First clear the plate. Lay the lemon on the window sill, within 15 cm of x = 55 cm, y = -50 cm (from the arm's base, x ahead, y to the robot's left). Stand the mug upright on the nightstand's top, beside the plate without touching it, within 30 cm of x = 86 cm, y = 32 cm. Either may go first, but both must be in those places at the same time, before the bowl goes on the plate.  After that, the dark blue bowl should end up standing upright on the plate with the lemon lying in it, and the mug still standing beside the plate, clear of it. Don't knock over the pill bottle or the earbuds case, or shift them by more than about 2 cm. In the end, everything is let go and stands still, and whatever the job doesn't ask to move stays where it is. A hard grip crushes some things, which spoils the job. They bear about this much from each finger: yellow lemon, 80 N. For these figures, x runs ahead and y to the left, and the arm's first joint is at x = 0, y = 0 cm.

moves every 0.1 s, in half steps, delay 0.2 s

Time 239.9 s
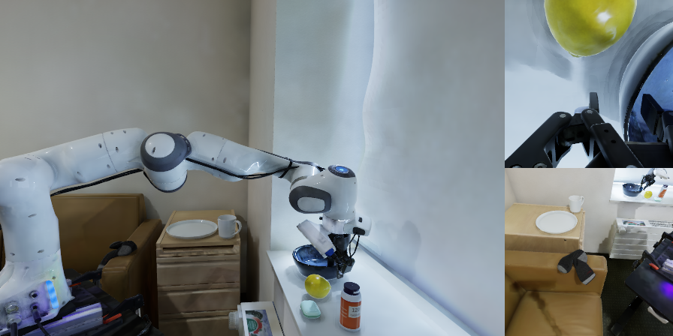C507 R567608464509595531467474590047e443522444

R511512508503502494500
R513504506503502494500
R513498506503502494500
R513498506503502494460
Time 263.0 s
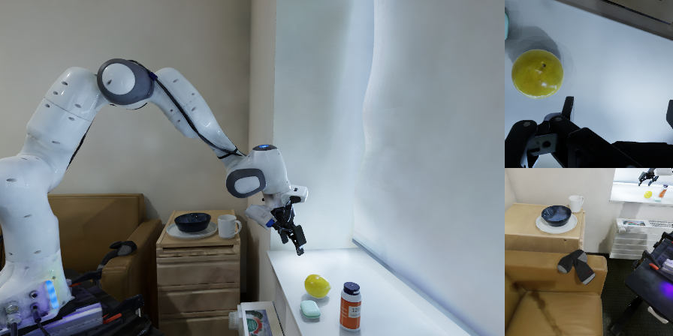C507 R537594468529594516459497591088e421472440

R541508421498488500500e525522470
R536508439498490500500e522522475
R531508456500492500500e521520481
R526510476500494500500e518520489
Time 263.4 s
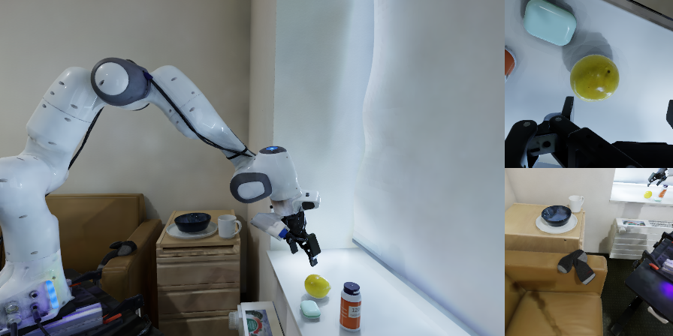C507 R542594451530594516454500589088e423473434

R519510493e517518497
R517510505
R515510508
R515510508
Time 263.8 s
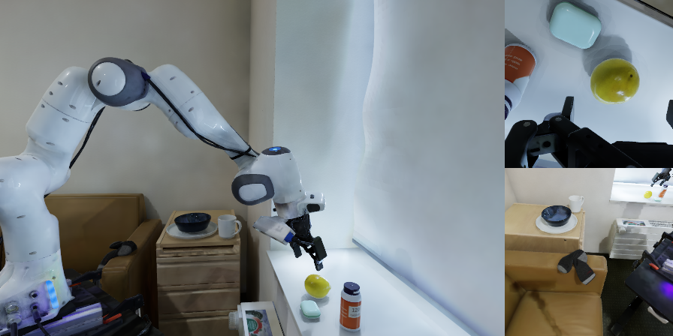C507 R543593445531594516452501588088e424473432

R515510506
R514510504
R512508502
R508504501
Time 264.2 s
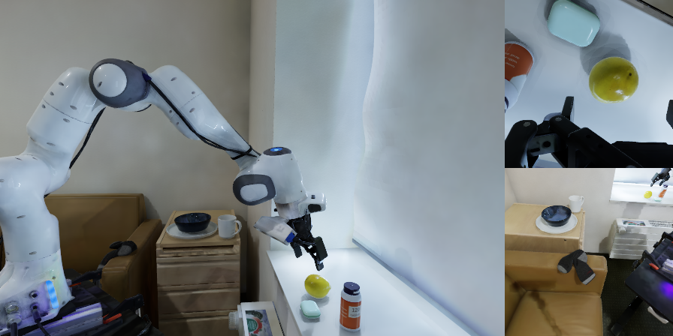C507 R544594446530594516451500587088e425474432

hold
hold
R496498497
R496498497
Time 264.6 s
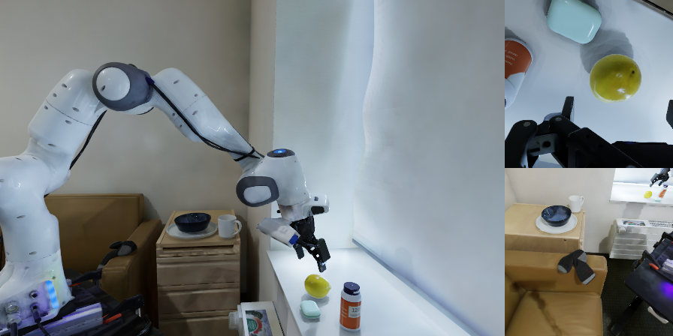C507 R546595447530594517451500587088e426476432

R496498497
R496498497
R496498497
R496498497
R496498497
R496498497
R496498497
R496498499
R496498499
R496498501
R496498501
R496498501
R496498501
R496498499
R500518502500496502500
R507536505500494502500
R515556508500490500500
R524572512500488500500
R534582516502488498500
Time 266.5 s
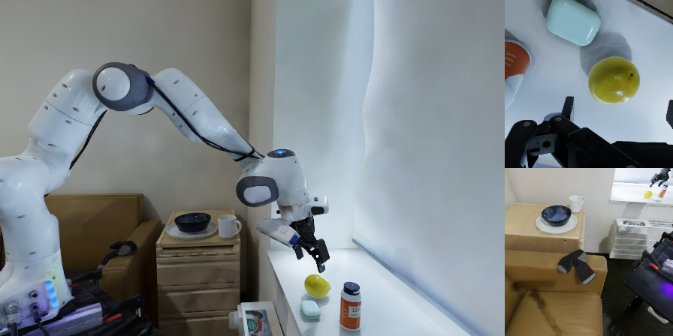C507 R545596447529594517450500586088e427476432

R546584519503490496500
R552582518505494495500
R556578517505496493500
R554568515505498493500
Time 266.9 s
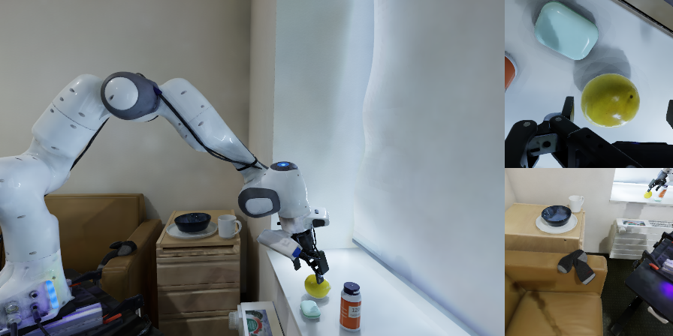C507 R544606448525595517445500583088e430481433

R551560512505500493500
R545542509505502493500
R539528506505502493500
R536516506505502493500
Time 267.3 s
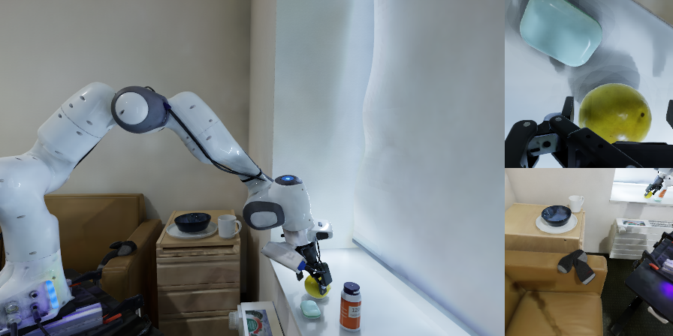C507 R547614450525595518443500582088e435488433

R532512505505502493500
R530510505505502493500
R528512504505502495500
R522514501503502494460
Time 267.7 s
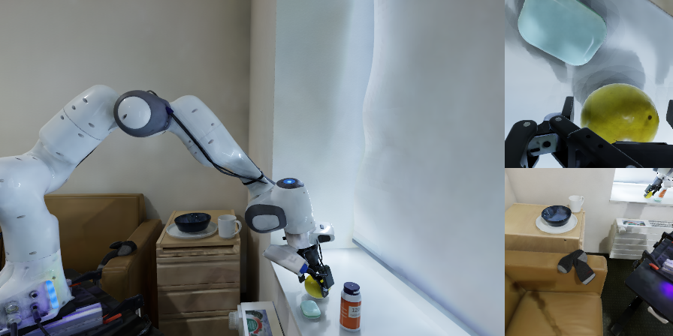C507 R549615450526595518443500582088e436490433

R516512501503500496460
R510506500500500498460
R504500501500500500460
R500498500500500500460
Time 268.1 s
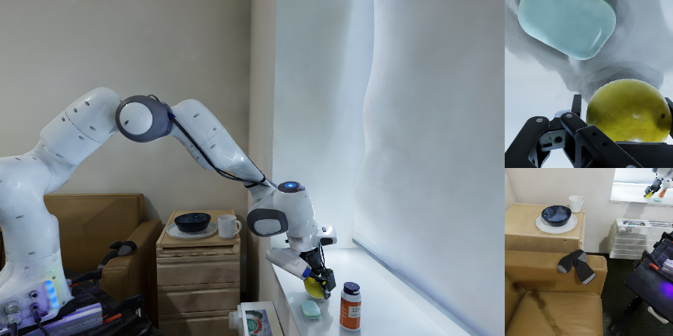C507 R551617450528594519444500583070e437492432

R496500499500500502460
R496500499500500500460
R496498499500500500460
hold
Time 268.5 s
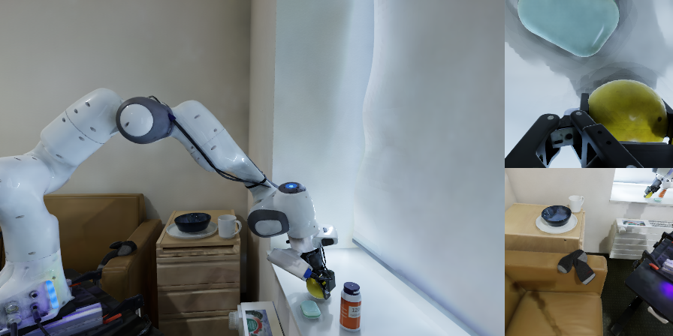C507 R552617451528594519444500583062e437493432

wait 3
R492480499
R490460500
R468432511
R446406524
R414396541
R392392554
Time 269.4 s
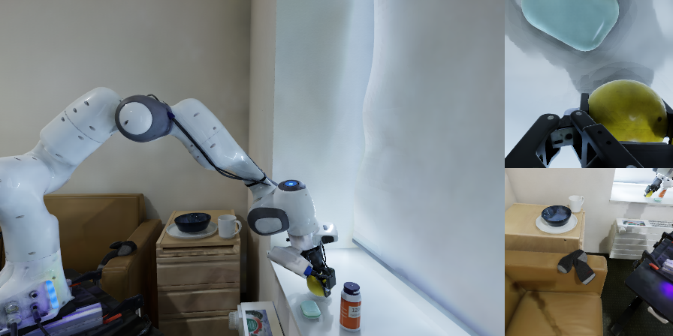C507 R552614451529594520444500583062e436491432

R377398561
R369404562
R367408560499506504490
R368410556500506502490
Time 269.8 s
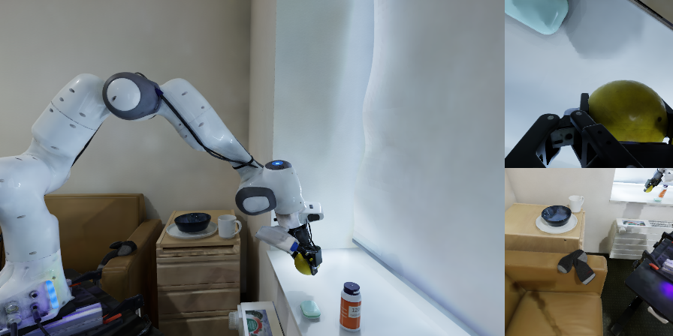C507 R542602459529594520442500581062e428478434

R375412547500508502490
R382416542498508502490
R411438522498508502490
R441458503498508500490
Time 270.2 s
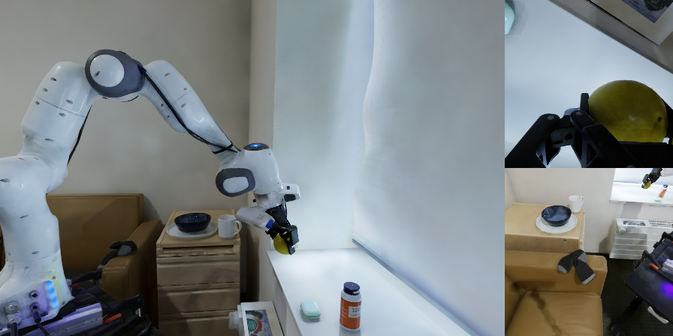C507 R527591470528594521441499581062e416467437

R465476488498508500490
R480486483498508500490
R488488486498506500490
R489486490498506500490
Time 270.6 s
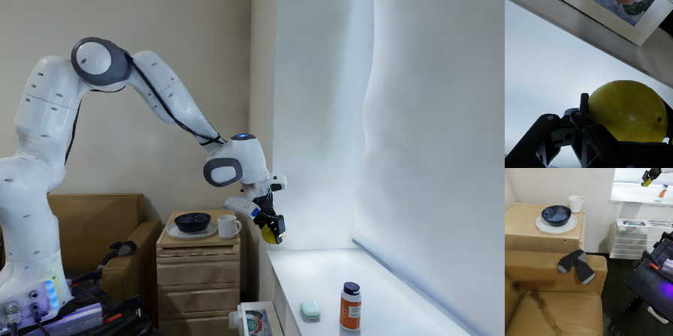C507 R519586473527594521441499581062e408461438

R491486494
R492488499
R494492501
hold
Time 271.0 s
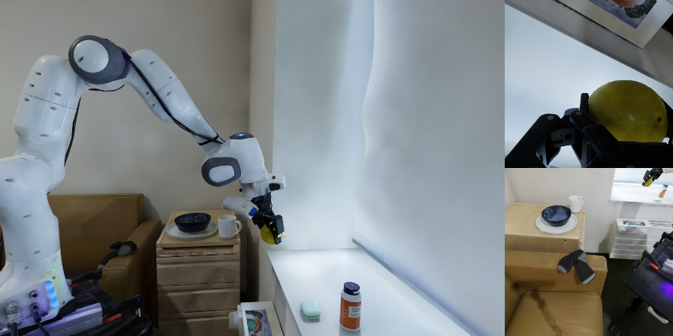C507 R518585471528594520444499583062e407460438

hold
R502504498
R502504498
R504504501
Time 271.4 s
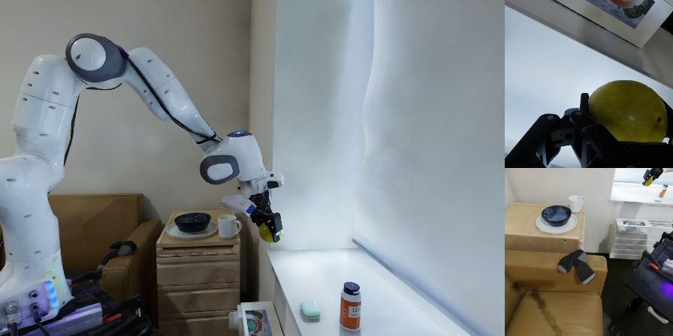C507 R517584471528594519444500583062e406459438

R504502501
R504502501
R504502501
R504502501
R504502501
R504502501
R504502501
R504502501
R504502501
R504502501
R504502501
R503502517e505504505
R501504557500494500490e509510518
R495508623502488502490e514516539
R478512699502480502490e518526566
R457518771501474504490e518538590
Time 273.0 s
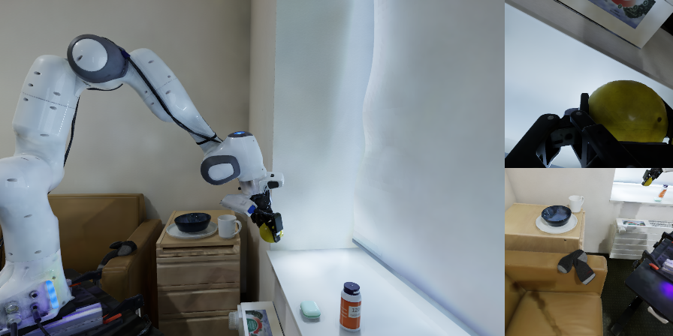C507 R518584474528594519442500582062e407460439

R462516713501482504490e515532573
R439522739501480504490e510540587
R409526765499476504490e502548602
R427520703499482504490e500538579
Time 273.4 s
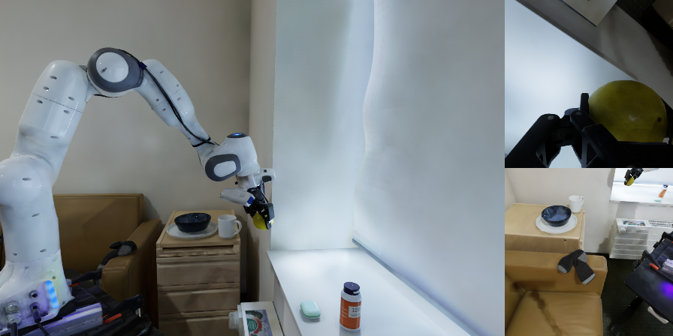C507 R511586509525594524433500574062e408464450

R388526747499476504490e488548599
R345532771497472504490e472556613
R378524705497480504490e478546588
R336530729498478502490e460554601
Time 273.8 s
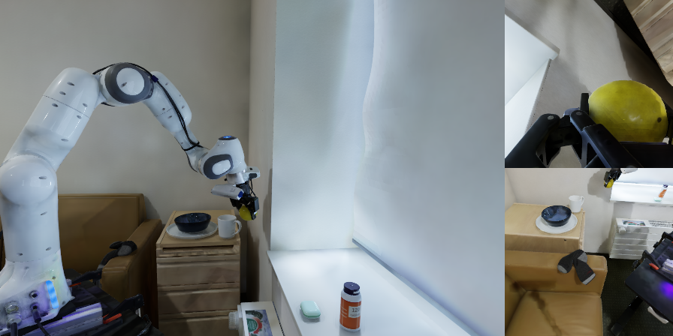C507 R496589545521594527423499564062e406470463

R305534730498476500490e447560603
R354526667498482500490e457548578
R323528672498482500490e444552582
R313530658496482499490e437554577
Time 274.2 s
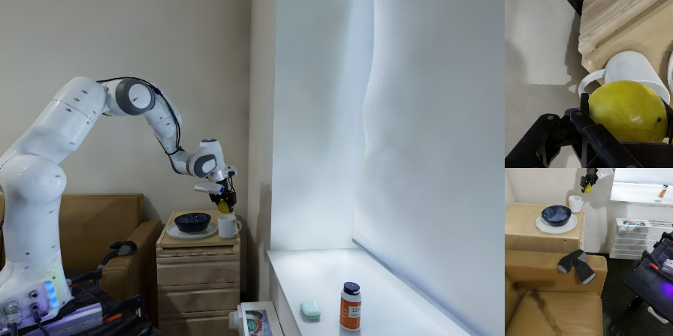C507 R468593581517594530415499552062e400476477

R304528651496482497490e429554574
R317526629498484498490e433550564
R370520589498490498490e448538546
R440512545e474524526
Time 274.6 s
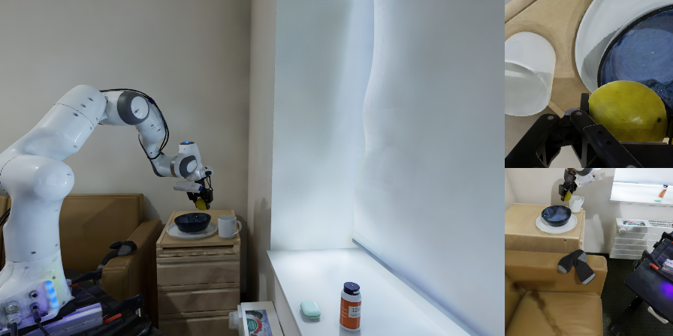C507 R437597605513594532409499542062e391483488

R496504515
R520498499
R521496495
R511498498
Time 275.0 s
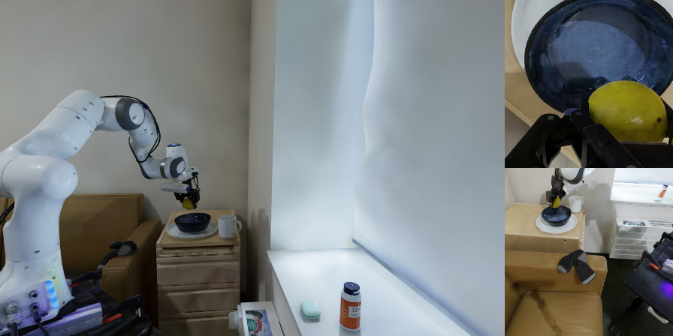C507 R423599614513594533407499538062e385487493

hold
hold
R496502499
R496502499
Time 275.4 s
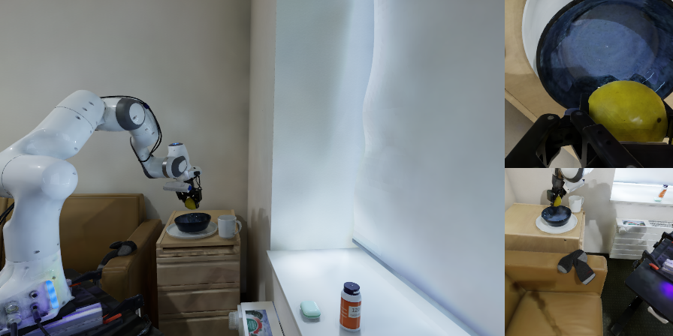C507 R426599613514594531408500539062e386487493

R496502499
R496500501
R496498501
R496498501
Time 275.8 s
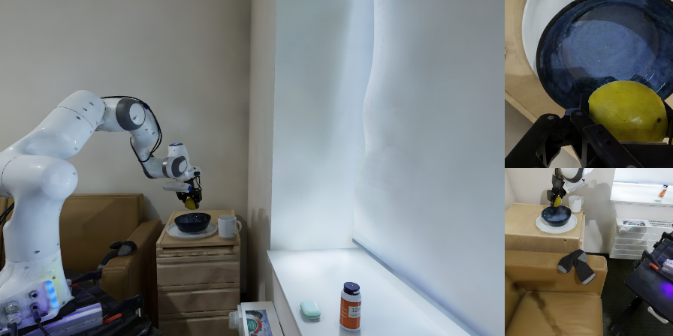C507 R426599613514594531408500540062e386487493

R496498501
hold
hold
hold
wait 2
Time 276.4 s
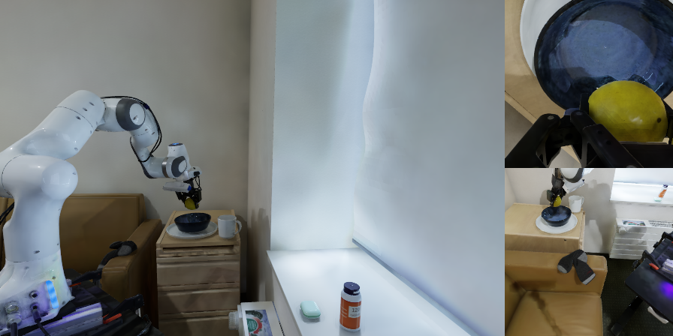C507 R425599614513594531408500539062e386488493

R504520499
R507540497
R511564498
R514578502
R517582511
R518578515
R518560517
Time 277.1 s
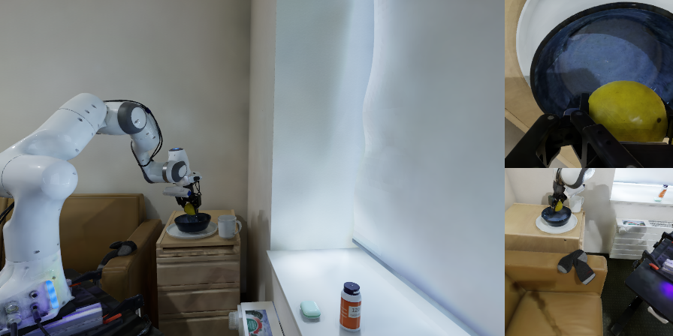C507 R425607612513595529408500539062e386491495

R516548517
R516538517507502497490
R516532517
R514528514
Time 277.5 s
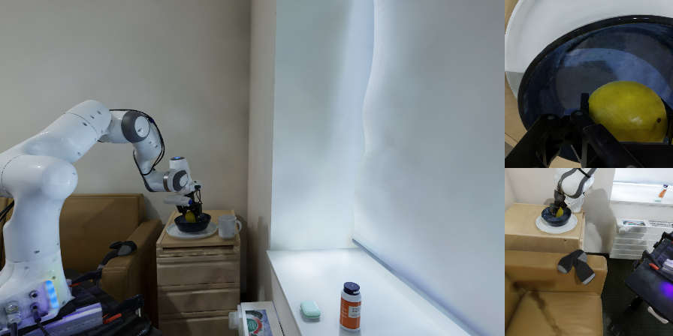C507 R426617612512595529408500540062e388498498

R514522512
R514520512
R515520510
R515520510
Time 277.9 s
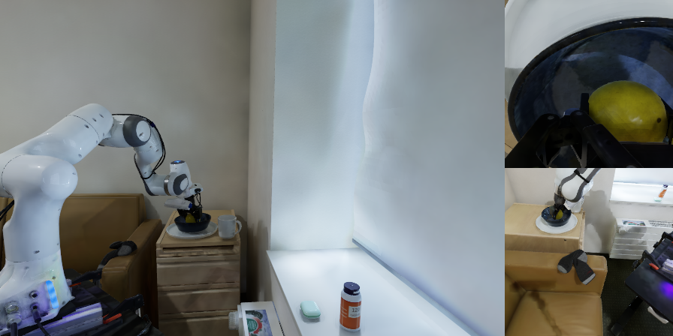C507 R426621613512595530408499540062e388501499

R513522510
R513516510
R513510508
R513506508
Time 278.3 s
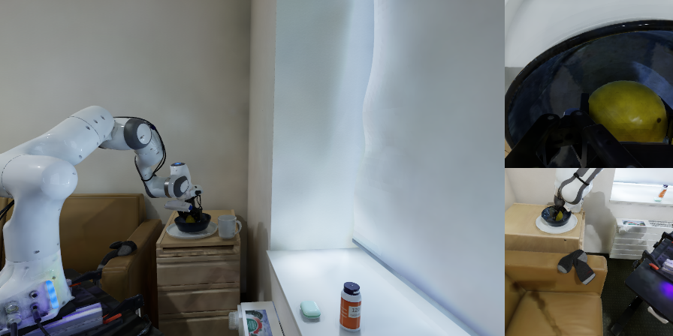C507 R426623614512595530408499540062e388503500

R513502506
R513502506
R511502506
R510504504
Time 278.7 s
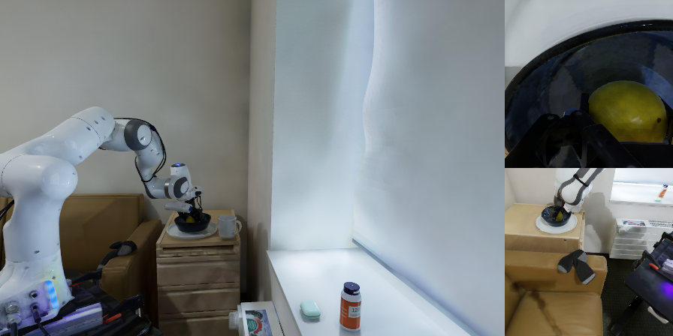C507 R426624614513595530408499540062e388504500

R506504503
R504502501
hold
hold
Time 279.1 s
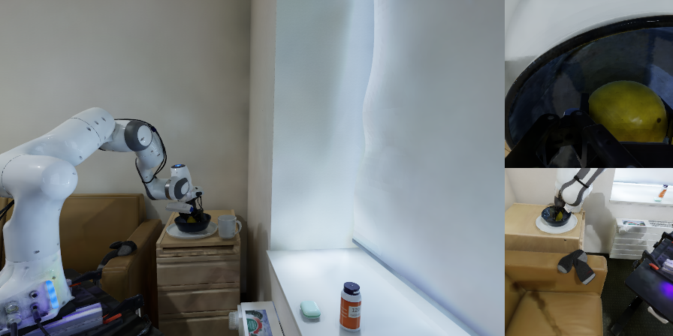C507 R428624615514594531409500540062e389505500

hold
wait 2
R498500500498498500522
R498500500498500500522
R498500500498500500522
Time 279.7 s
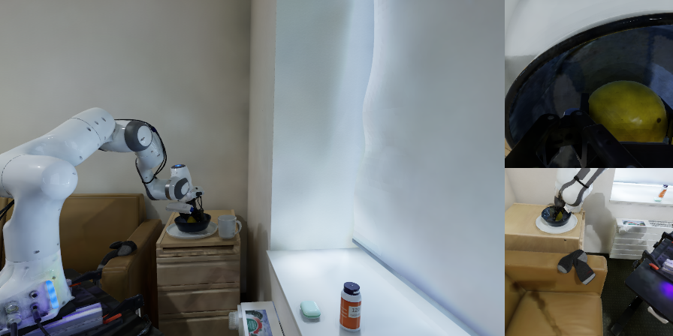C507 R428624615514594532409500540062e388505500

R498500498498500502515
R499502496498500502506
R499504494
R499504494
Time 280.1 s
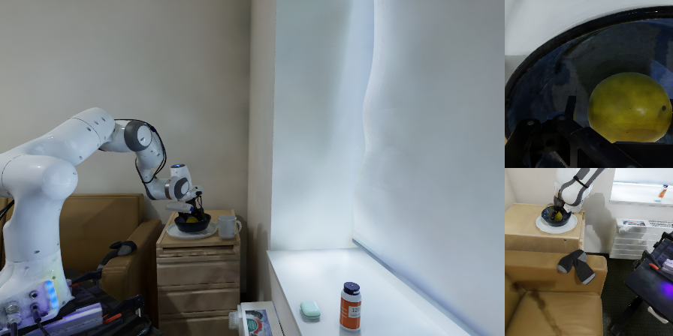C507 R428624616514594532408500540084e388505500

R499504494
R501502496
hold
hold
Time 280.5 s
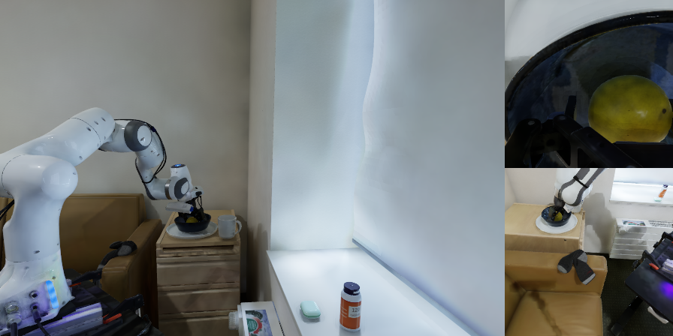C507 R428624615514594531408500540084e388505500

hold
R499478496
R497456493
R493416483
R487382470
R480358448
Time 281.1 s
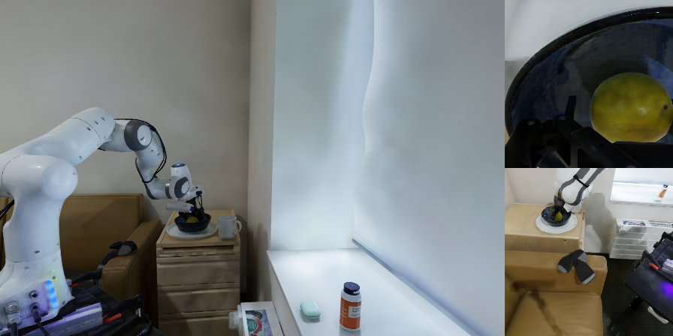C507 R428622615514594532408500540084e388503500

R473348429
R468364420
R467382416
R471426429
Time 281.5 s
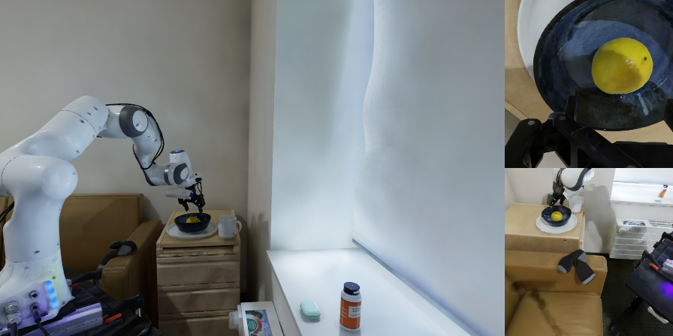C507 R428604614515593533409500541084e387491495

R475460443
R480486460
R482498471
R485500479
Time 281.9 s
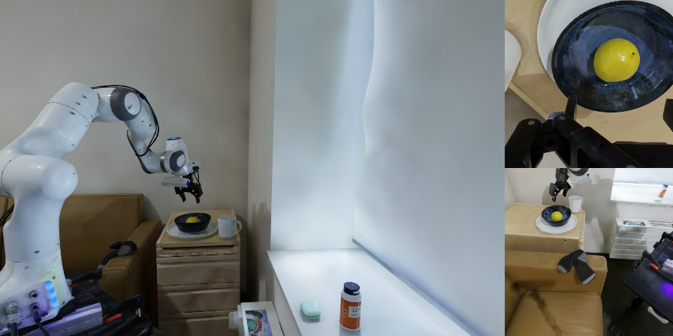C507 R426592607515594532409501541084e384480488

R486496484
R490492488
R493490493
R497492495
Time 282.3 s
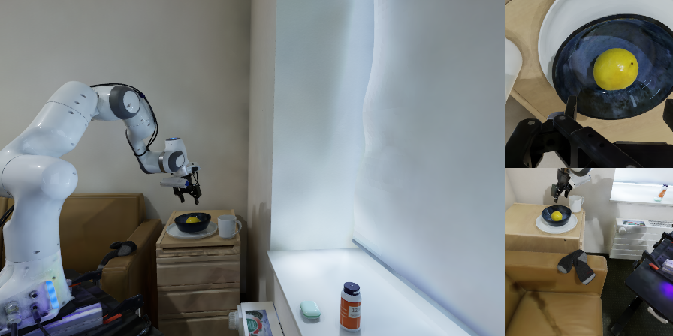C507 R425593605514594530409501541084e384478487

hold
hold
R501504504
R501504504
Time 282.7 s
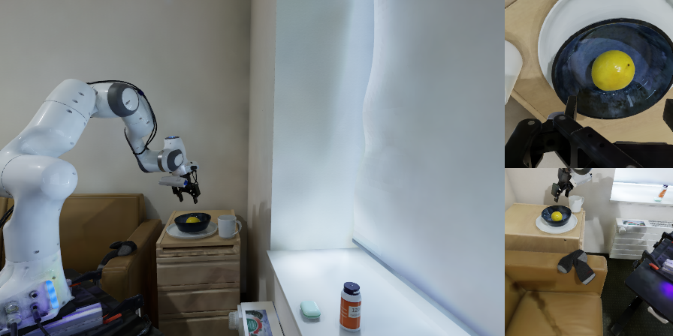C507 R424591604514594531409500541084e384477486

R501504504
R501504504
R501504504
R501504504
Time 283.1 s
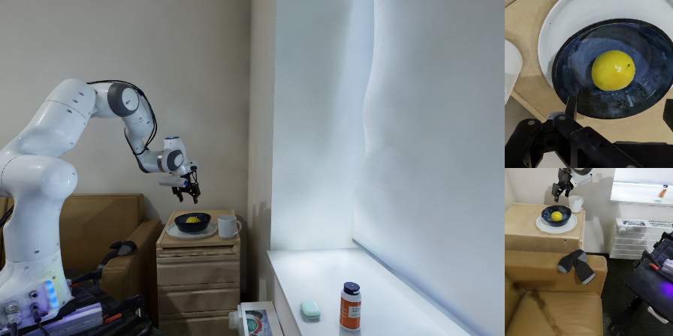C507 R424591604514594531408500540084e384477486

R501504504
R501504504
R501504504
R501504504
R501502504
R501500504
R501500504
R501498504
R501498504
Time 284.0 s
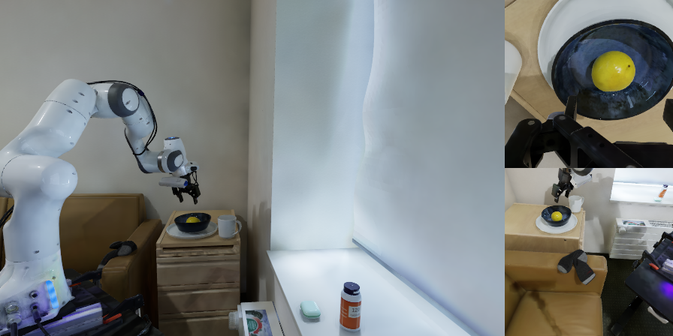C507 R424592604514594531408500540084e384477486

R501500504
hold
hold
hold
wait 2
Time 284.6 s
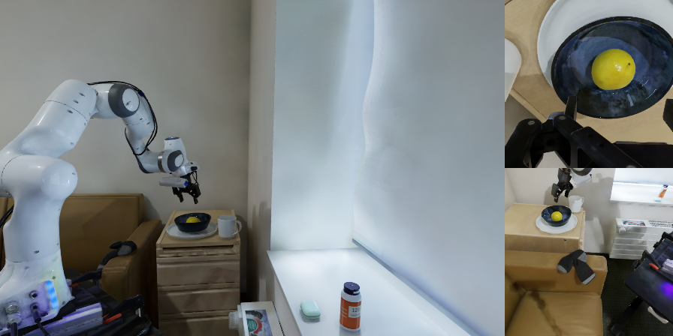C507 R424592604514594531408500540084e384477486

hold
hold
hold
hold
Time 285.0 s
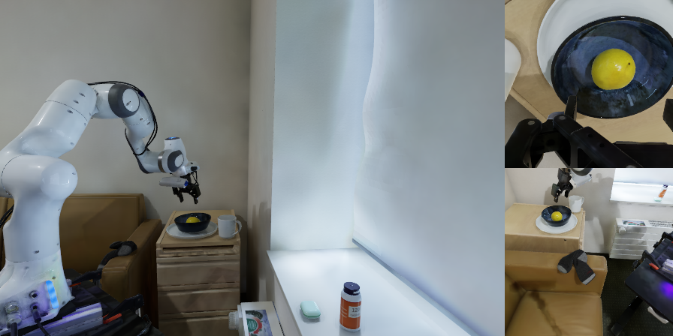C507 R424592604514594531408500540084e384477486

done
